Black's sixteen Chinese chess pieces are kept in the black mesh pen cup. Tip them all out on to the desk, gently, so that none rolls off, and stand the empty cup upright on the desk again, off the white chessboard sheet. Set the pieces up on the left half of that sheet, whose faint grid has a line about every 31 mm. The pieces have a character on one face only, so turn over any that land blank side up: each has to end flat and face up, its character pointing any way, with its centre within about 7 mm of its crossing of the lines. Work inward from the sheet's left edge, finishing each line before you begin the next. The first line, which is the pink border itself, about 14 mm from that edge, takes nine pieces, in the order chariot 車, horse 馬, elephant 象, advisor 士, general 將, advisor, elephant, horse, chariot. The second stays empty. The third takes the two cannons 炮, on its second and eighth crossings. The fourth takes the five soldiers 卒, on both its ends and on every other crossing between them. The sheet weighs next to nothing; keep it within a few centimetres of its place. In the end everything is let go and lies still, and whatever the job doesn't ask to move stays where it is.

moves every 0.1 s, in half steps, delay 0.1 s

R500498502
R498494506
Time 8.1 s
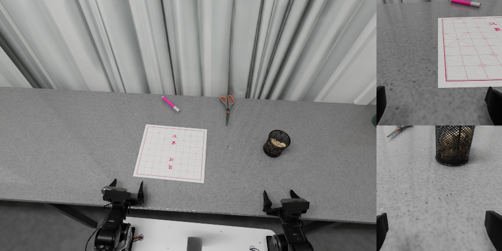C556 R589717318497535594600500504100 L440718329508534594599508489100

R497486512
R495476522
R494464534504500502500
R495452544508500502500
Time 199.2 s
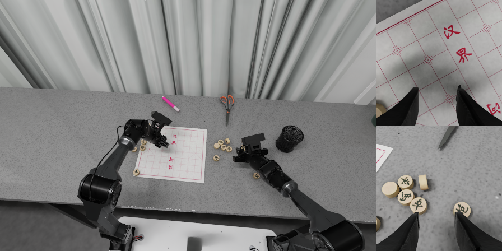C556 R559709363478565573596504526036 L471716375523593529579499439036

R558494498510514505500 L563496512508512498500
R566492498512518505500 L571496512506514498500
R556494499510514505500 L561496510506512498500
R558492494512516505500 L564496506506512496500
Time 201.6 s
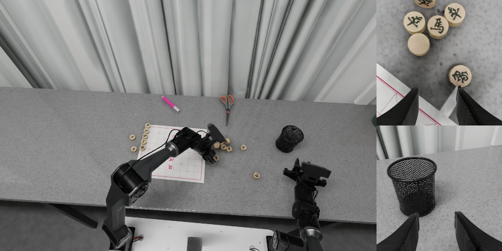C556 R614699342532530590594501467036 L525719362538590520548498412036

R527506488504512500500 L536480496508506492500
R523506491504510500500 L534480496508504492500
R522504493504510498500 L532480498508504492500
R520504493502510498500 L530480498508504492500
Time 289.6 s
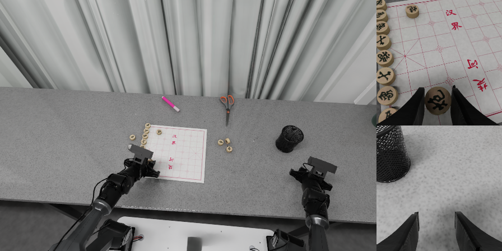C556 R620709337533564570590500457036 L462711348527570566593500462025

L500534502490500505500
L500520502494500502500
L500510502
L500504500
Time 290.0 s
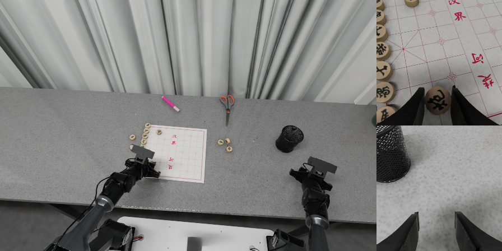C556 R620709337533564570590500457036 L462715349526574563593500462025

hold
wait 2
L502518500
L502552500
L502564498
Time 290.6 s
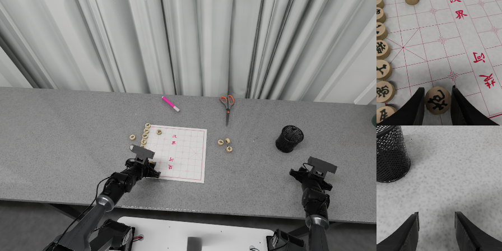C556 R620709337533564570590500457036 L461718349525574562593500463025

L502542498
L504514500
L504502500
L504502498
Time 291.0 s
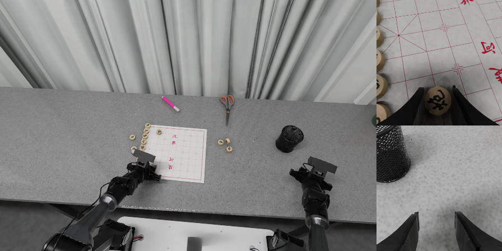C556 R620709337533564570590500457036 L461724349525574563593500463025

L504502498
L504502496
L502502498
hold
hold
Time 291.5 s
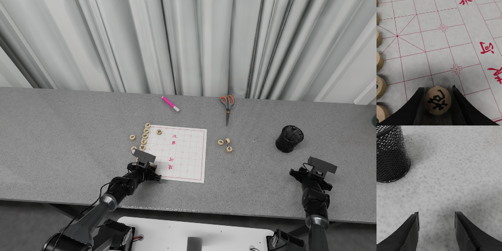C556 R620709337533564570590500457036 L462724349525574563593500463025

L500502498498500500514
L500502498498500500513
L500500498500500500506
hold
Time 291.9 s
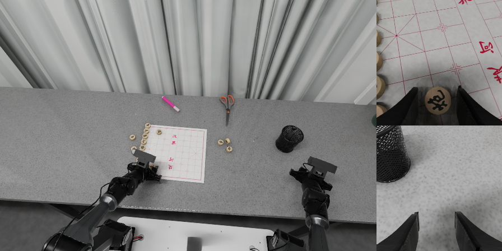C556 R620709337533564570590500457036 L462724348526574563593500463036

hold
hold
L500464500
L500430500
L498436500
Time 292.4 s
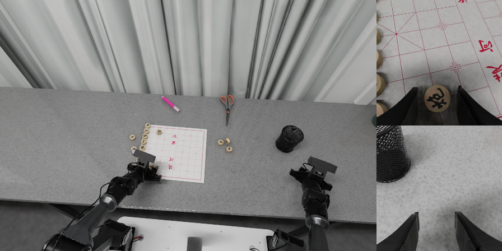C556 R620709337533564570590500457036 L462722348526574562593499463036

L498460500
L498484500
L498488502
L498486502
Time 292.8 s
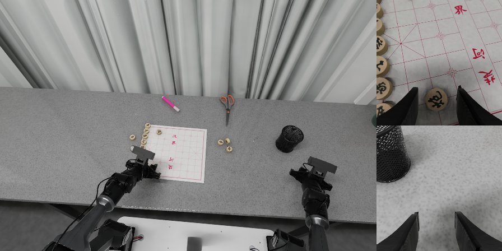C556 R620709337533564570590500457036 L462718348525575561593499463036

L498486504
L498490504
L498494502
hold
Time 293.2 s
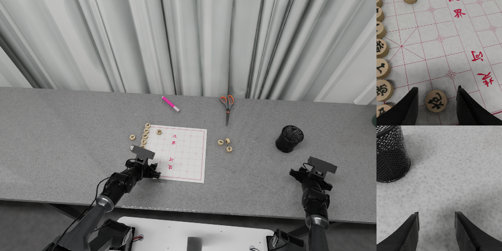C556 R620709337533564570590500457036 L462716348526574562593499462036

hold
hold
hold
L504498504
L515490515500504500500
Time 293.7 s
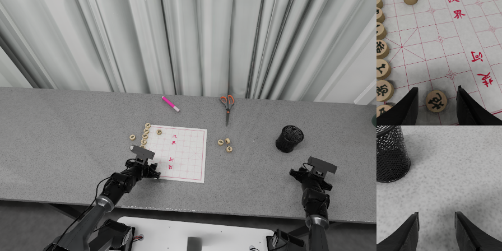C556 R620709337533564570590500457036 L462716348526574562593500462036

L532480530500508500500
L555476547498512500500
L578472559498518500500
L594470570498520500500
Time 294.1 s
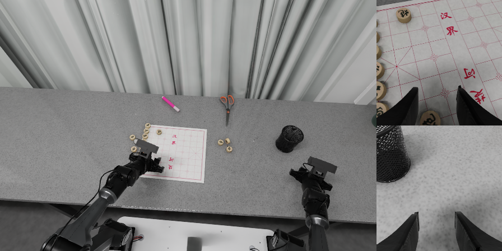C556 R620709337533564570590500457036 L467711354528573562591500458036

L613472575500522498500
L629476576500524498500
L645482573502526498500
L654488565502528498500
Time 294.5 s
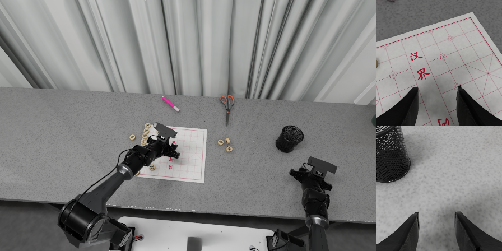C556 R620709337533564570590500457036 L486707368536573558585500447036

L662496554502528498500
L661502542504526498500
L658506528504524496500
L647506517504522496500
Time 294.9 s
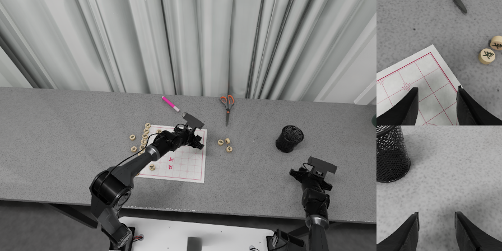C556 R620709337533564570590500457036 L513710378545573551576500435036

L631502508504520496500
L610496499506518494500
L584488493506514494500
L556476491506508494500
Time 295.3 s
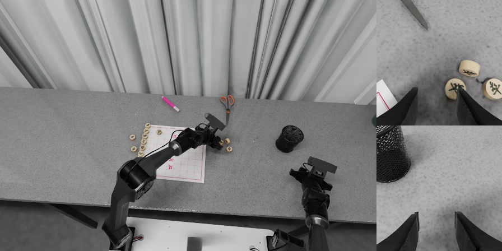C556 R620709337533564570590500457036 L534718381549574545568500427036

L530464492506504494500
L512456493508502494500
L504452494508502492500
L504452494506502492500
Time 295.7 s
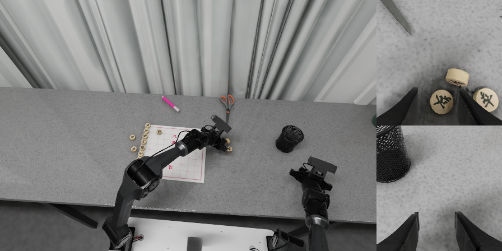C556 R620709337533564570590500457036 L539720381550574544566500425036

L504452494506500492500
L504452494506500492500
L504454494506500492500
L504464494506500494500
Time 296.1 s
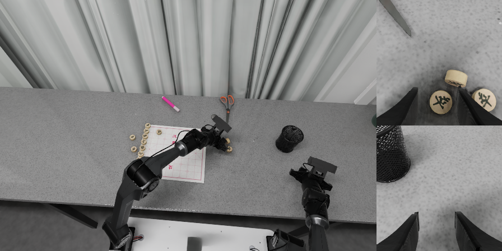C556 R620709337533564570590500457036 L539718380551573545566500425036

L502480496
L502494498
hold
hold
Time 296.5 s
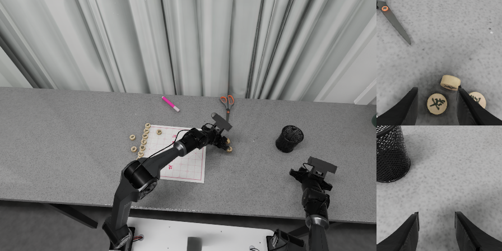C556 R620709337533564570590500457036 L540714380553572546566500425036

hold
hold
hold
hold
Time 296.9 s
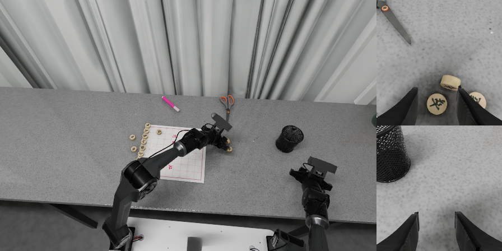C556 R620709337533564570590500457036 L540714380553571546566500425036

L502524502
L504568502
L504586502
L502570500
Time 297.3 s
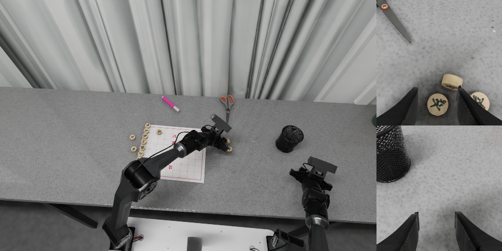C556 R620709337533564570590500457036 L540718380553570547566500425036

L502540500
L504514500
L504508502
L502508500
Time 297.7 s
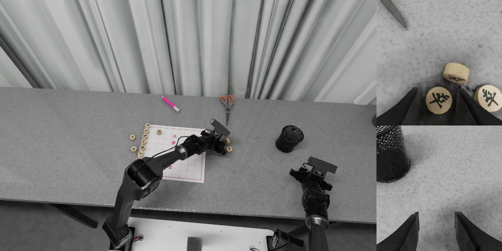C556 R620709337533564570590500457036 L540724380553571547566500425036

L502508500
L502508500
L500506500
hold
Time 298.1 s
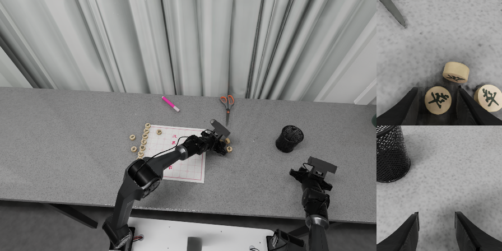C556 R620709337533564570590500457036 L540725380553571546566500425036

hold
hold
L500500502500500500482
L500500502500500500482
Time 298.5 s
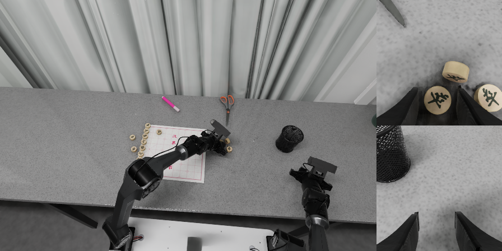C556 R620709337533564570590500457036 L540725380553571546566500425032

L500500502500500500492
L500500502500500500495
L500498502500500500495
L500500502500500500495
L498476500500500500505
L498454498
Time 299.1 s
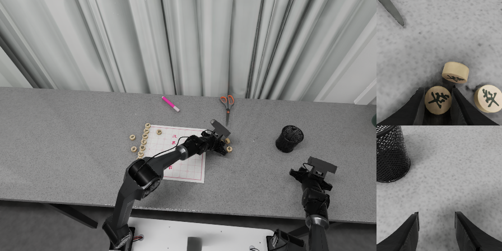C556 R620709337533564570590500457036 L540725380553571546566500425025

L496436498
L494424496
L494440496
L494464496
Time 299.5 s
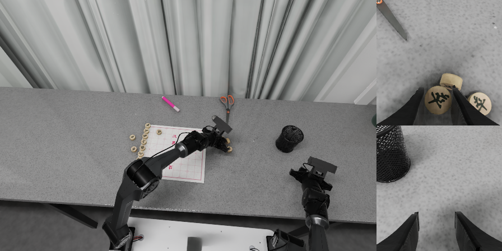C556 R620709337533564570590500457036 L541717380553571546565499424025

L494484496
L494490496
L494488496
L494488496
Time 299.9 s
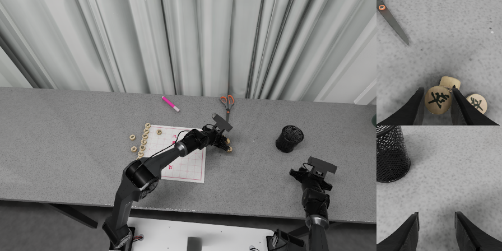C556 R620709337533564570590500457036 L541715380553571546566499425025

L496490498
L498494498
hold
hold
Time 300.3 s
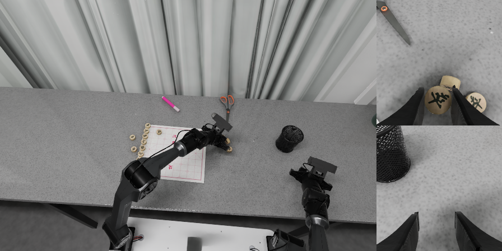C556 R620709337533564570590500457036 L540714380553571546566500425025

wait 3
L483502511498496500500
L436502538496484502500
L372508572494468504500
L304514598490452507500
L258518601491444509500
